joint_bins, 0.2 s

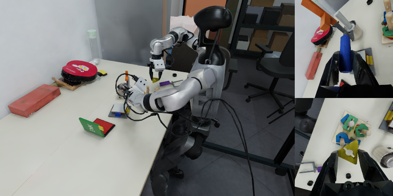R joints -100 -52 77 -23 27 46 73, 245 -44 150, -4 11 -99, 85 53 2, 35. L joints -66 90 -88 -7 -31 -26 -7, 334 127 147, 61 -71 -36, -67 -21 -72, 20. Camera -16 792 627, 28 -77 -57, -94 -35 0

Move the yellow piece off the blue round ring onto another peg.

121 141 140 146 110 102 139 77 128 128 128 128 128 128 128 24
